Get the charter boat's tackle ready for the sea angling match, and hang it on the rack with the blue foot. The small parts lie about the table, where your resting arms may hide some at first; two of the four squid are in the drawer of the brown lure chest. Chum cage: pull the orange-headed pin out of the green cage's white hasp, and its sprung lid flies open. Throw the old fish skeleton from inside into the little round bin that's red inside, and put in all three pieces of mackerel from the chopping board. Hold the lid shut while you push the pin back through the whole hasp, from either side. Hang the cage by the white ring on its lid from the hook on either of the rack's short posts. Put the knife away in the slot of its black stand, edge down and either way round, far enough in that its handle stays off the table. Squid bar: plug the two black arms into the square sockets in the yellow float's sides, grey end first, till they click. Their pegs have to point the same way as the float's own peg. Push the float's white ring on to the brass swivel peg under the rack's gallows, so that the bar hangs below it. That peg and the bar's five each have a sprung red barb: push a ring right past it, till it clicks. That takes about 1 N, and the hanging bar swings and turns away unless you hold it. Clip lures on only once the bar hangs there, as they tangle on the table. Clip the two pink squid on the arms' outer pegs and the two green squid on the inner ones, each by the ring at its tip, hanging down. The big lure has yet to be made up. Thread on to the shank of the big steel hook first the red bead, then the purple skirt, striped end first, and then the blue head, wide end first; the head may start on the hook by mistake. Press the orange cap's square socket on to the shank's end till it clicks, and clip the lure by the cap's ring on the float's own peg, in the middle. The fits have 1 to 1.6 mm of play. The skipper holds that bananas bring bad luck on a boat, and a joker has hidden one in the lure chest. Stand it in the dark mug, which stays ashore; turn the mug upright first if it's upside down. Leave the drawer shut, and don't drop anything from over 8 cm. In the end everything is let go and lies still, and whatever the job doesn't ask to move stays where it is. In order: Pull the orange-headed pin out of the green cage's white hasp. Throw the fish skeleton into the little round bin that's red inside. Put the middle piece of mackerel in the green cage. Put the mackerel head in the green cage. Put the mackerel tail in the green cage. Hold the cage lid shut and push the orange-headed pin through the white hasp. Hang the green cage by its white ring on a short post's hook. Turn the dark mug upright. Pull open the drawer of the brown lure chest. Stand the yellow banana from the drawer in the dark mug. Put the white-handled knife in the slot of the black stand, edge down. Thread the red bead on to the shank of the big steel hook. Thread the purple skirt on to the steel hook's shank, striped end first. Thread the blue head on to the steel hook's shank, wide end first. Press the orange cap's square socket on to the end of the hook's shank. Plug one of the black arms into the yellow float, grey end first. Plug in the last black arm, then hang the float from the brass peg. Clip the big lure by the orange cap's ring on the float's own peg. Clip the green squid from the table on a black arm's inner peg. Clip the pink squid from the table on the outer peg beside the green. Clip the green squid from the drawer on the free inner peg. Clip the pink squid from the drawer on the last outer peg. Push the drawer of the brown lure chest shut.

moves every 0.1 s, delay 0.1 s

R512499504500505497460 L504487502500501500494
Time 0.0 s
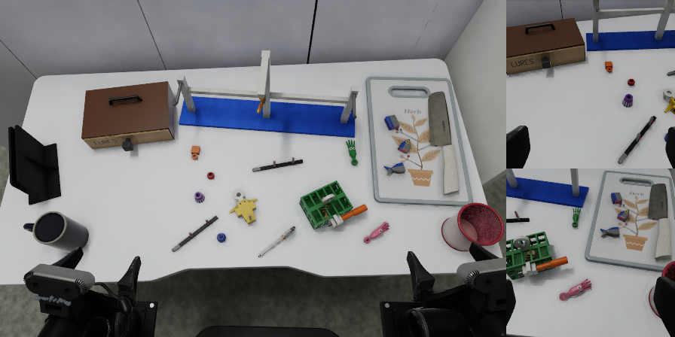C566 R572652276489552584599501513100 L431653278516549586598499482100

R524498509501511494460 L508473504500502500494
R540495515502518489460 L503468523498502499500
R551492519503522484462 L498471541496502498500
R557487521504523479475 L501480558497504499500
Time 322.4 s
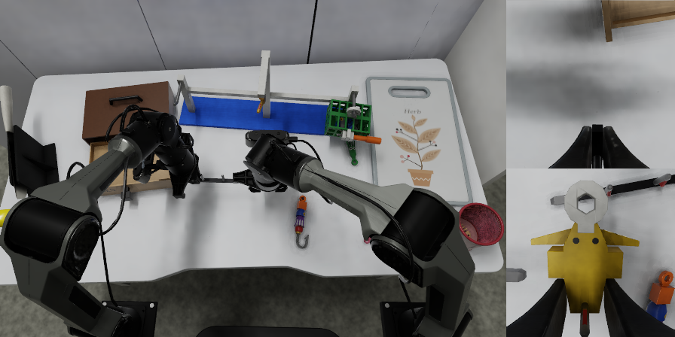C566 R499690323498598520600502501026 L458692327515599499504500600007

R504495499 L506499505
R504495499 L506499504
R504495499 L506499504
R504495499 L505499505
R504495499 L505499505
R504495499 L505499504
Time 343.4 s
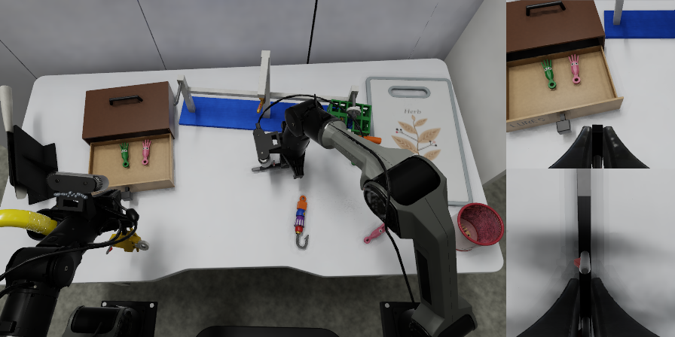C566 R511706343482598497482499598007 L427658308510569572599499487007

L499492502503500501494
L499491502503499500494
L499491502503499500494
L498491502503499500494
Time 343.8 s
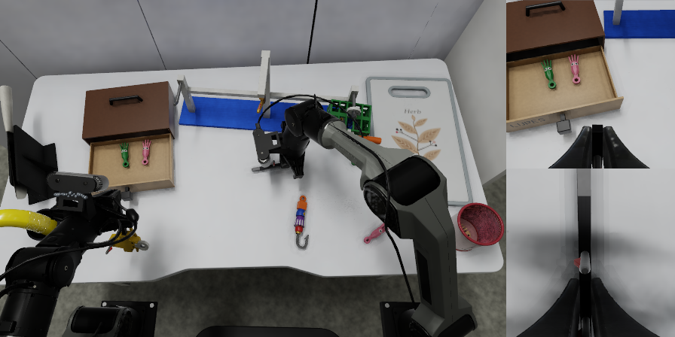C566 R511705343482598497482499598007 L427658308510569572599499487007

L498491502503499500494
L499491502503500501494
R500492500 L504497505500494498494
R500492500 L505497506499493497494
R500485500 L509499508497486494494
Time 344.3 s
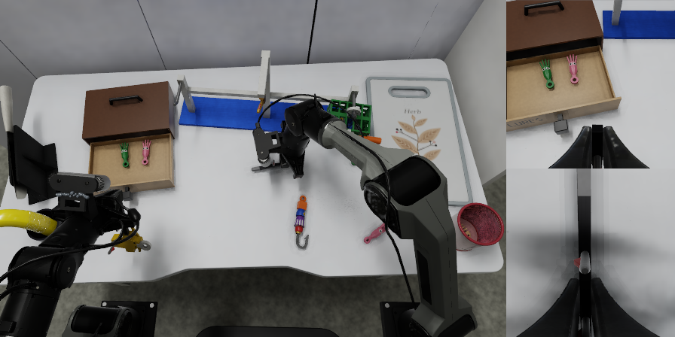C566 R511704343481598498482498598007 L429658308509569572599497490007

R514483488499501499493 L517509513491478490494
R527482476498502499493 L524516517486469486494
R542488464498504499493 L527519519484464484494
R552496460498506499493 L529520519483462483494
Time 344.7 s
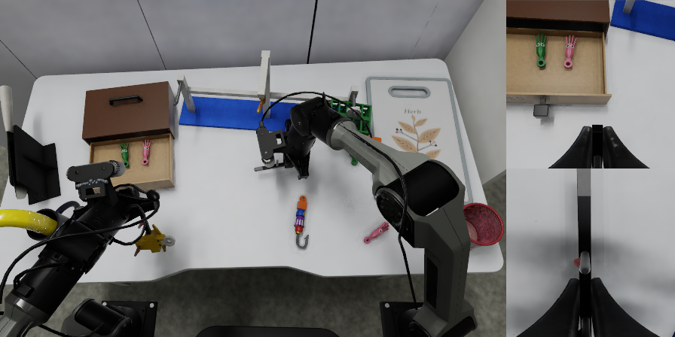C566 R517697336482598497483500599007 L436664312500579561597485519007

R557506465500509499493 L530521519483463483494
R559514469500510500493 L531522519482463483494
R547508480501511500493 L533522517481463482494
R535499489501510501493 L534522516481463482494
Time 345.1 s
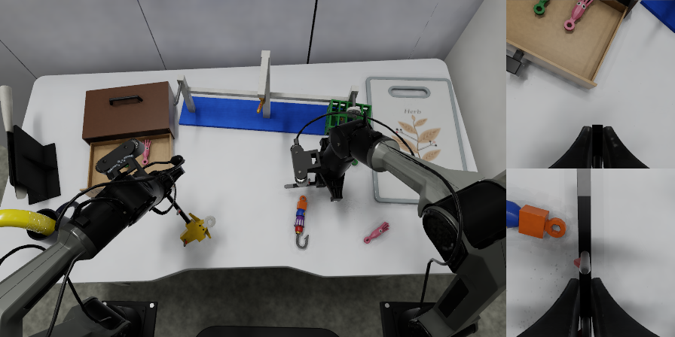C566 R536698324483599498493501600007 L446674319495591541577478559007

R509481502501508501493 L534523516481463482494
R491469509500507501493 L533523516480463482494
R483475508499505500493 L533523517480463482494
R481486502498503499493 L533522516480463482494
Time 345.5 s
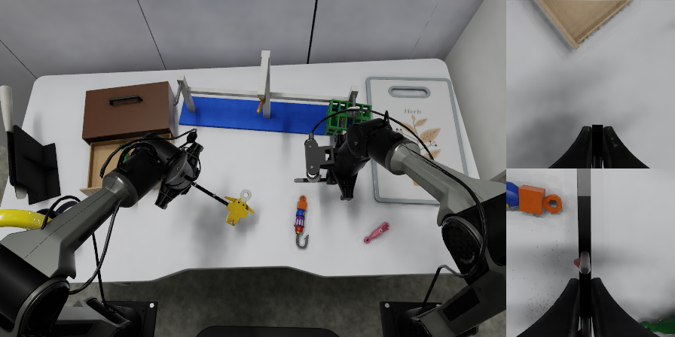C566 R535690327481598503501498600007 L458683324502598519543482589007

R490497498 L529519513482468485494
R497502497 L525515511484473487494
R502506497498500498493 L518509508489480490494
R503506498 L512505507492485493494
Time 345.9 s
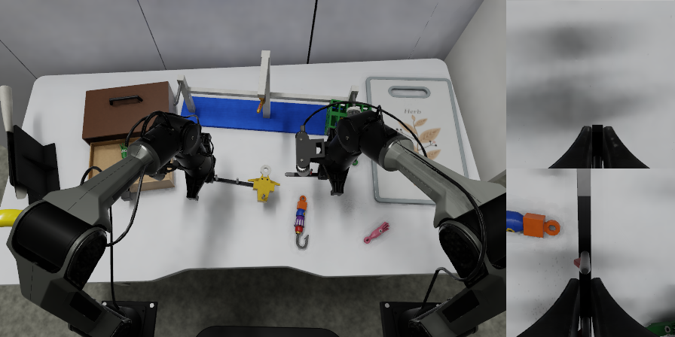C566 R532688327480598503502498600007 L467691327513599504511495599007

R502506498 L506500504495491496494
R503506498 L502498503497495498494
R503506498 L500496502
R502506498 L499496502
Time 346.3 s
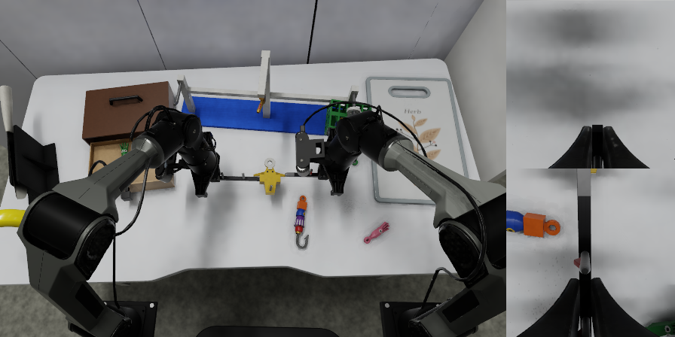C566 R532688327480598503502497600007 L469692328516599501504498600007

R503506498 L499496502
R503506498 L499496502
R503506498 L499496502
R503506498 L499497501
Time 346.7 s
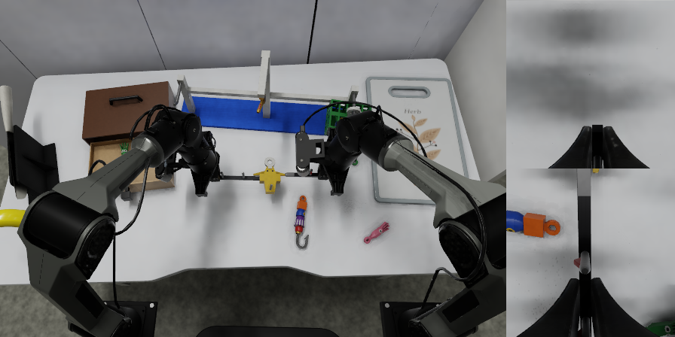C566 R532688327480598503502497600007 L469691328516599501504498600007

R503506498 L499498501
R502506498 L500498501
R502504498 L500498501
R501503498 L499498501
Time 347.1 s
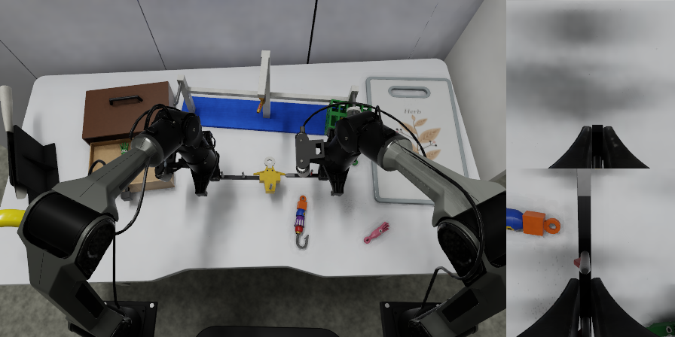C566 R532689327481598502502498600007 L469691328516599501504499600007

R501502498 L500498501
R501502498 L500498501
R501502498 L500498501
R501502498 L500497501
R501502498 L500497501
R501502499 L499498500
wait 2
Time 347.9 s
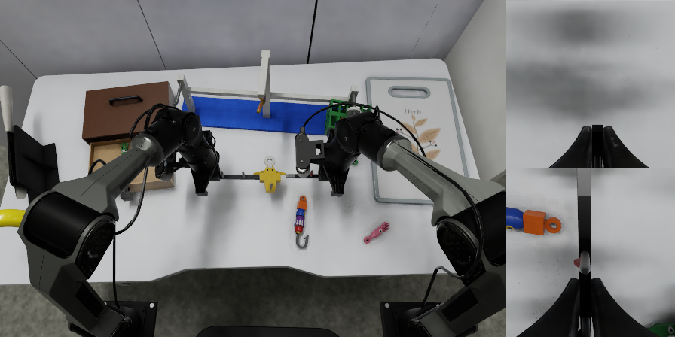C566 R532689327482598502502499600007 L469691328516599501503499600007

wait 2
R499504501500499503493
R497508502500498505493
R494509502500497506493
R491508504501498506493
R492504505502499505493
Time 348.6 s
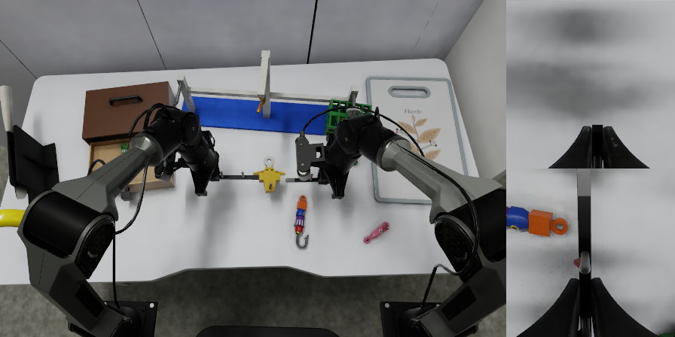C566 R531692326479598498499501600007 L469691328516599500503499600007

R495501505502500504493
R497500505502500503493
R498499505
R498499504
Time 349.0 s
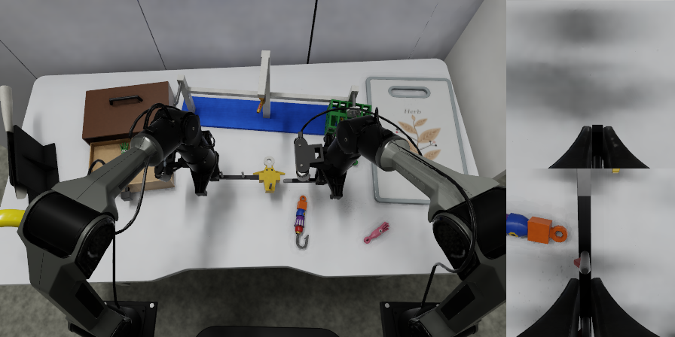C566 R531692326477597499498501600007 L469691328516599500503499600007

R498499504
R498499504
R498499504
R498499504
R498499504
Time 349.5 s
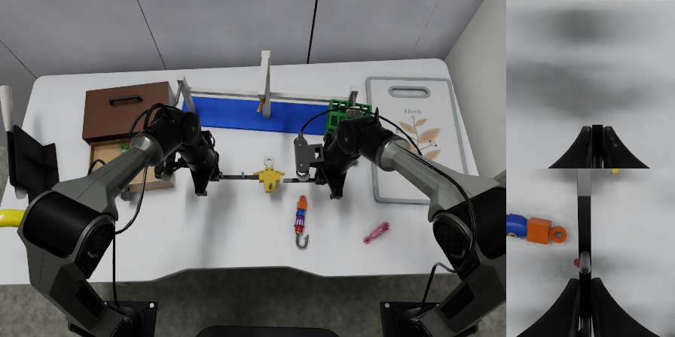C566 R530693326476597499498500600007 L469691328516599500503499600007

R499499503
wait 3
R499499502
R497498503
R497498503
R498497503
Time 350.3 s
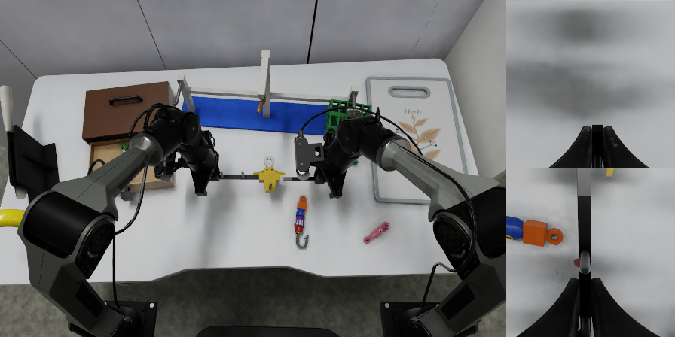C566 R530693327476597500498500600007 L469691328516599500503499600007

R498497502
R498498502
R498498501
R498498501
R498498501
R498498501
R498498501
R498498501
R499499501
hold
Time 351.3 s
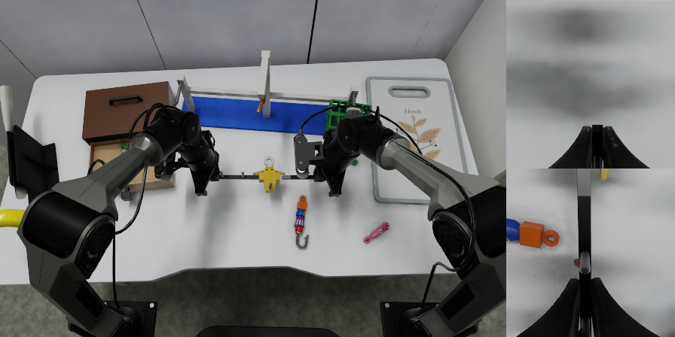C566 R530692328475597501498499600007 L469691328516599500503499600007

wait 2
R498499499
R497499498
R496499498
R494500498
R491499498
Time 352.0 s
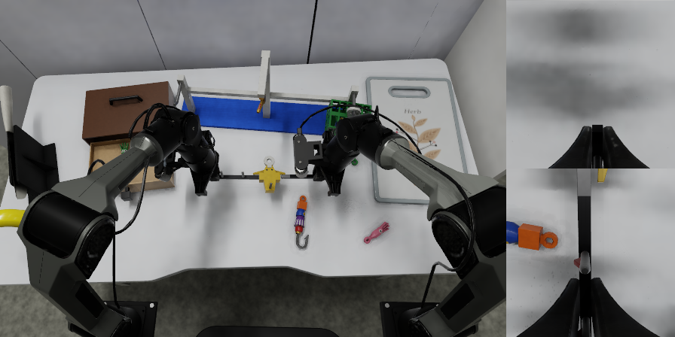C566 R529692328475597501499499600007 L469691328516599500503499600007

R489499499
R487499499
R486499499
R491499499
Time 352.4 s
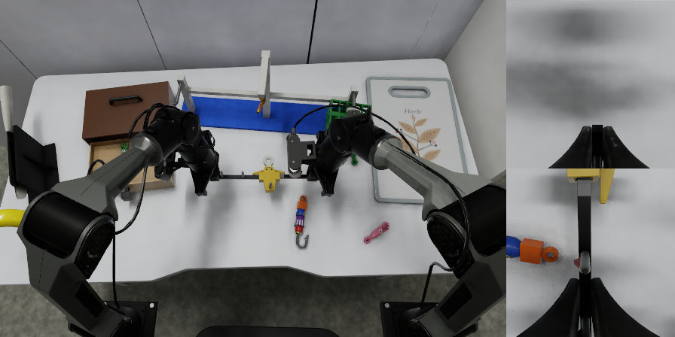C566 R525692328475597501499499600007 L468691328516599500503499600007

R496499499
R498500498
R498500498
R498500498
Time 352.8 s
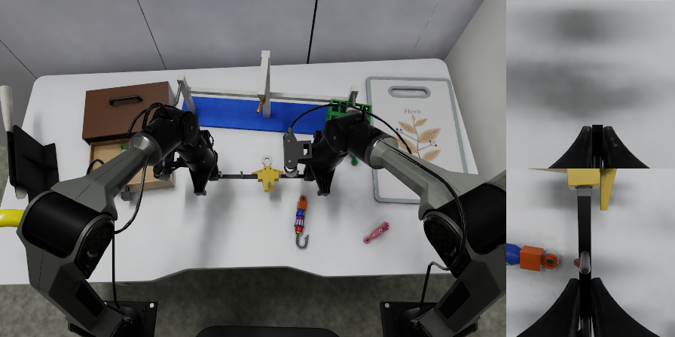C566 R524692328475597501500499600007 L468691328516599500502499600007

R498500498
R498500498
R498500498
R498500498
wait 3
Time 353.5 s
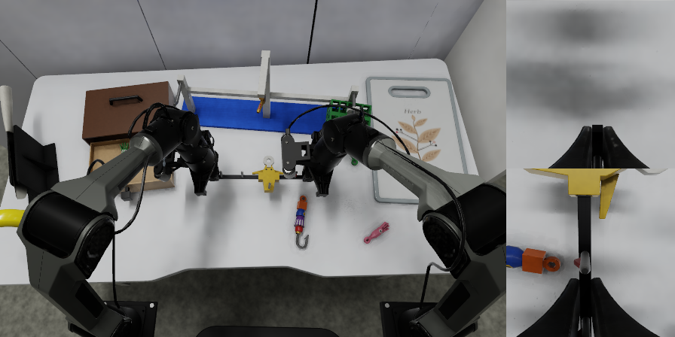C566 R523692328475597501498499600007 L468691328516599500503499600007

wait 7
R498499500500503501493 L502499501501500500494
R494497500501505501493 L505498502501500499494
R492497501501504502493 L506498502
R491496502502502502493 L507498502502501498494
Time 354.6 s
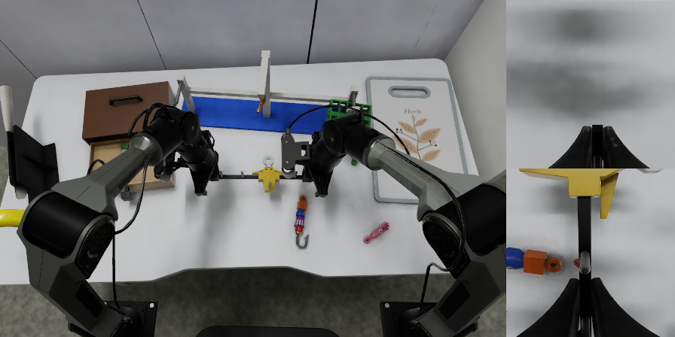C566 R523692327476597501502500600007 L468691328516599500502499600007

R491496502503501502493 L507498501
R492496502502500502493 L507498501
R492496502502500502493 L507498501
R492496502503500502493 L507498501
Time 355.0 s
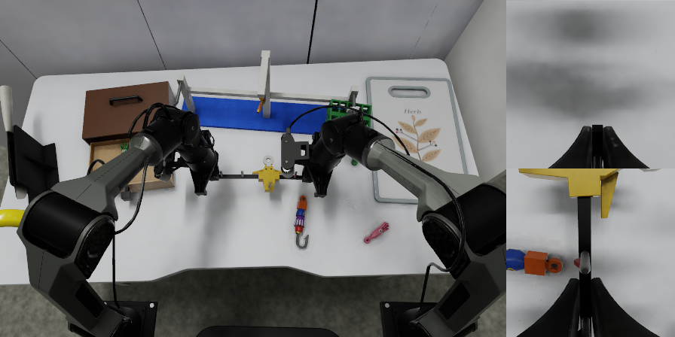C566 R523692327476597501503500600007 L468691328516599500502499600007

R496498499501500501493 L503499500500501500494
R501500497499500500493 L499500498499500501494
R500500497
R499500498
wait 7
R500500499 L499500500
R500500500 L498500500500500501494
R500500500500500500517 L498500500
R500500500500500500517 L498500500
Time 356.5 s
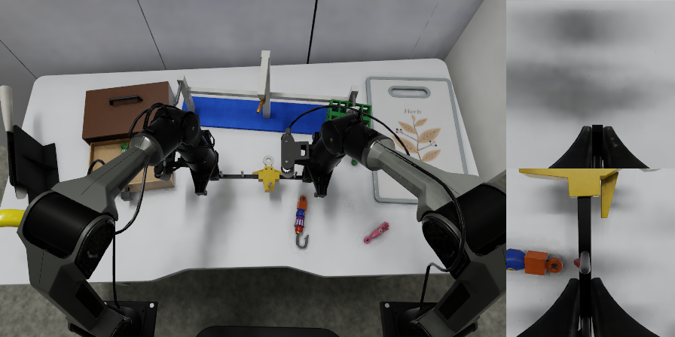C566 R523692327476597501503500600011 L468691328515599501502499600007

R500500500500500500512 L498500500
L497500500
L497500500
L497500500
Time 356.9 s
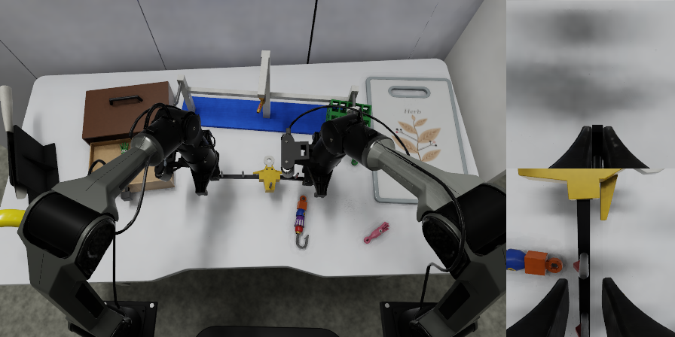C566 R523692327476597501503500600023 L468691328515599501503499600007

L497500500
L497501500
L497500500
R503490500 L498500500
R505480500 L498500500
R507472500 L498500500
R508468502 L498500500
R508472502 L498500500
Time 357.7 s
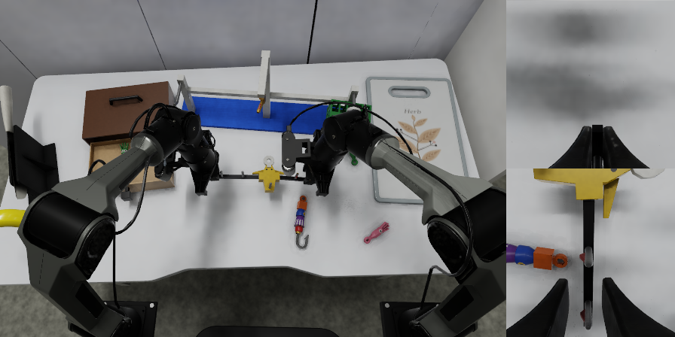C566 R523685326475597500502500600023 L468691328515599501503499600007

R509477502
R508486503
R506492503
R505495503
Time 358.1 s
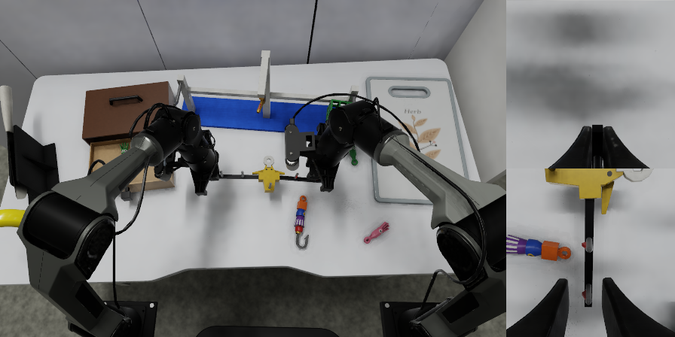C566 R524680326475597500502501600023 L468691328515599501503499600007

R505496503
R505496504
R504496504
R504496504
R505496504
R505496503
R505496503
R505496503
R505497503
R505497503
R503497503
R503497503
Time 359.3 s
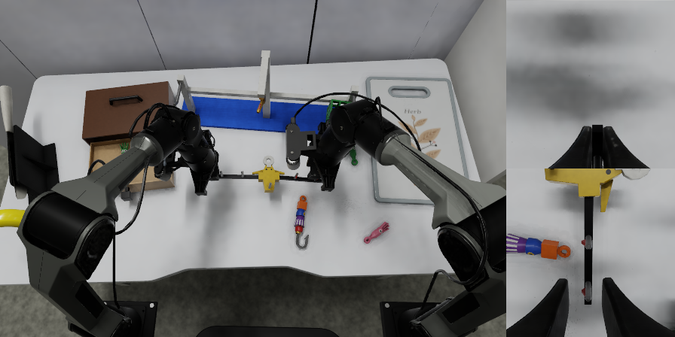C566 R525680326475597500502501600023 L468691328515599501503499600007

R503497503
R503498503
R503498502
R503498502
R503498503
R503498503
R503498502
R503498502
R503498503
R503498503
R512493499503508502536 L497497500506501499494
R521489495505516504536 L495494501513502498494
R533484489508527508521 L492489503523503497494
R540481488512534511500 L491485506531504496494
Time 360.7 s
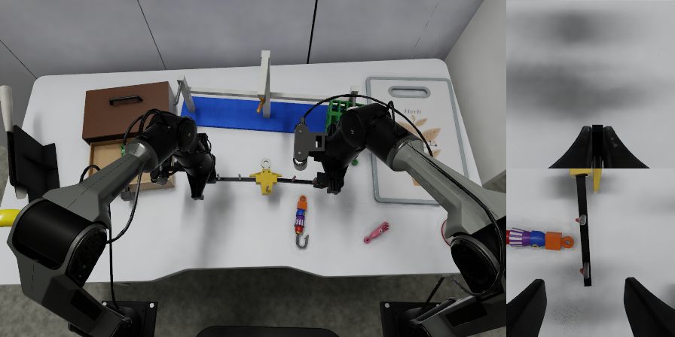C566 R530678324474596504512499599057 L466690326516599506502493600007

R543479487513538513500 L491483506535505495494
R543477488514539514500 L493482506536507495494
R543477488514539514500 L497481510536507494494
R544476487514540514500 L500479515537507494494
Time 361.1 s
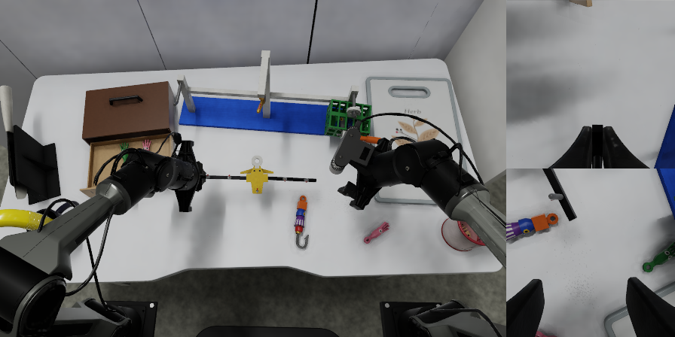C566 R546670317469589533556489582058 L461685327521588543505455589007

R545476486514540514500 L507479524536508493494
R546476486514539513500 L513479530536509491494
R548476486514539512500 L518477537536509489494
R549476486514539512500 L519475540536508489494
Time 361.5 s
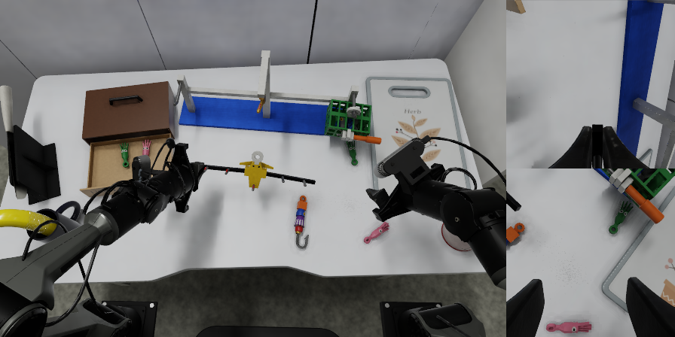C566 R560662310477579557588491547058 L463680334532564570508425565007

R543480488512534510500 L513474539536507492494
R536485490510529509500 L507473535537504494494
R527489494507520506500 L499472530535500496494
R520492496505515504500 L493472527532497498494
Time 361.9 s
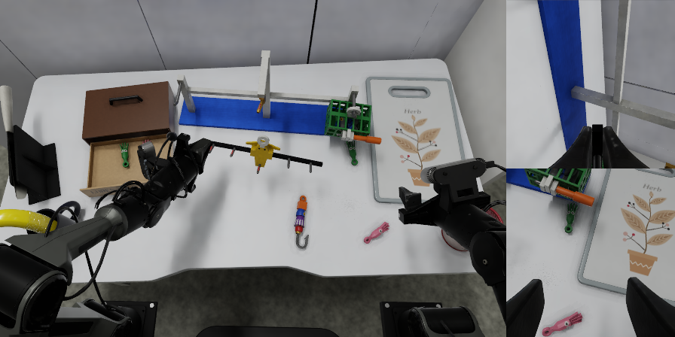C566 R572656305492570571599498513058 L466673345541532585506406533007

R511494499504508502500 L494479525522497498494
R506498500502504501500 L497486524513498499494
R504500500 L500491517507499499494
R502500501 L502492511505500499494
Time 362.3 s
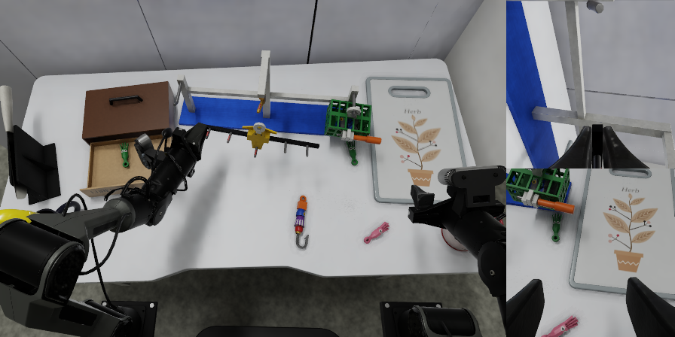C566 R575655305495567574600499507058 L464670352539518591504402518007

L503493507504500499494
L503493506504500499494
L503493505504500499494
L503494505504500499494
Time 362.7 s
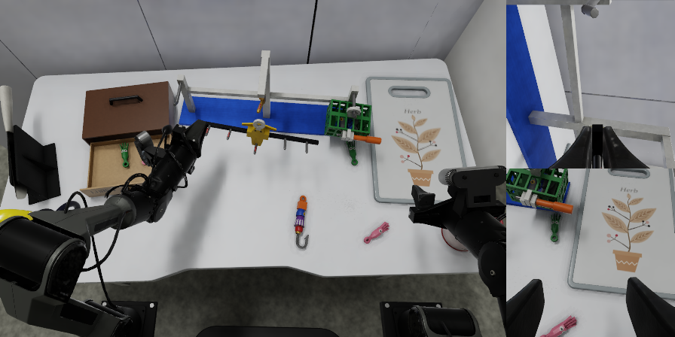C566 R575655305495567574600499507058 L464669352538518591505402517007

L503494505504500498494
L502494505504500498494
L502493505504500498494
L502493505504500498494
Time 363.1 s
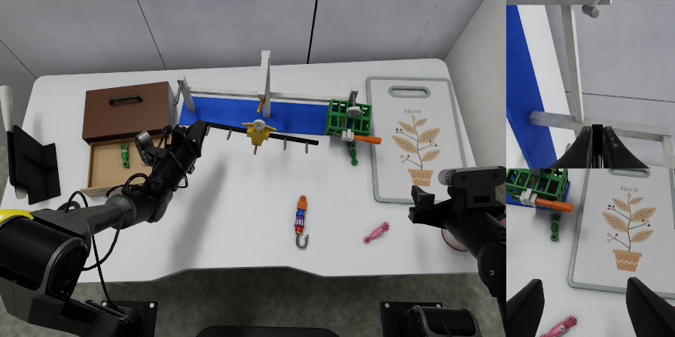C566 R575655305496567574600499507058 L464670352538518591505402517007

L503493504503500498494
L503493504503500498494
L503494504503500498494
L502494505503500498494
L502493505503500498494
L502493505504500498494
L503494504503500498494
L503493504503500498494
L503494504503500498494
L502494505503500498494
L502493505504500498494
L502493505503500498494
L503493504503500498494
L503494504503500498494
L503493505504500498494
L499496505502503495494
L495498506500506491494
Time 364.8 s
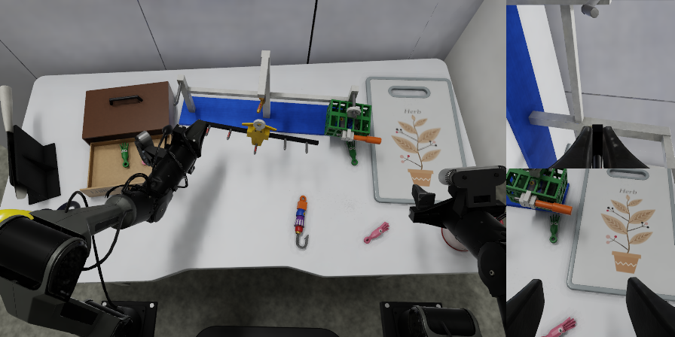C566 R575655305496567574600499507058 L463670353539517590505402517007

L497498505500505491494
L501496503501504494494
L505494506503502496494
L506494510503501497494
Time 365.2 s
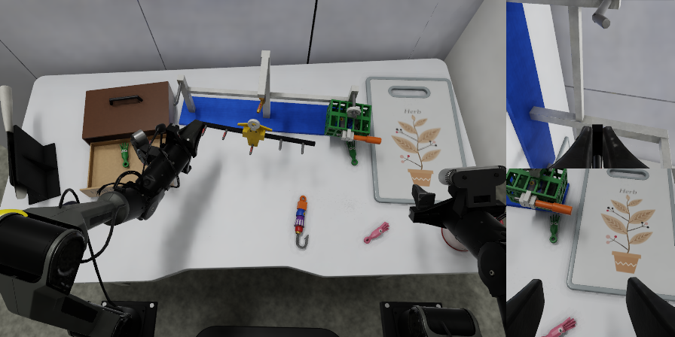C566 R575655305496567574600499507058 L462671353544518588501402519007

L506494512503500497494
L506493513503500497494
L505494510502500498494
L503496507502500498494
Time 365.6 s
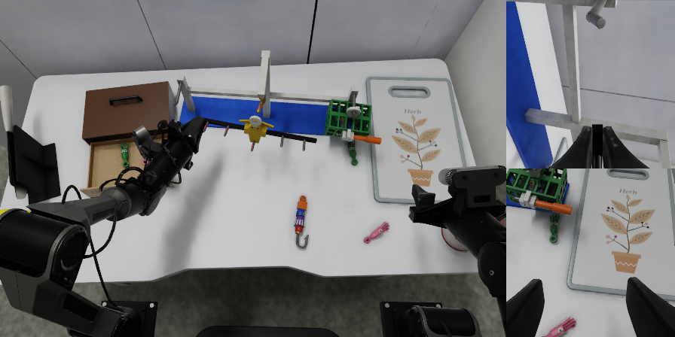C566 R575655305496567574600499507058 L463670356544517589500402518007

L503497505502500498494
L503496505502500497494
L503495504502500497494
L503495504502500497494
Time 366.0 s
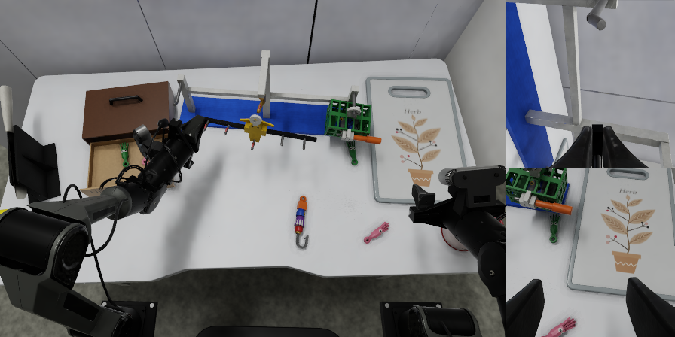C566 R575655305496567574600499507058 L463670356543517588500402519007

L503495505502500497494
L503495505502500498494
L503495504503500498494
L503495504503500498494
L503495504502500498494
L503495504502500497494
L503495504502500497494
L503495504503500498494
L503495504503500498494
L503495504503500498494
L503495504502500497494
L503495504502500497494
L503495503502500498494
L503495503502500498494
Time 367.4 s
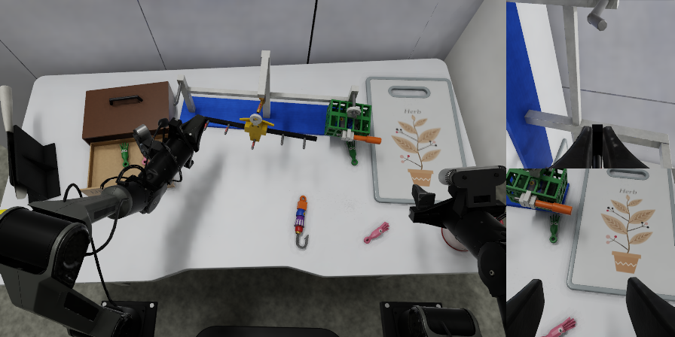C566 R575655305496567574600499507058 L463670356543517589500402519007

L503495503503500498494
L503495503502500498494
L503495503502500498494
L503495503502501498494
L503495503502501498494
L504494503502500498494
L504493504502500498494
L504494503502501498494
L504495503
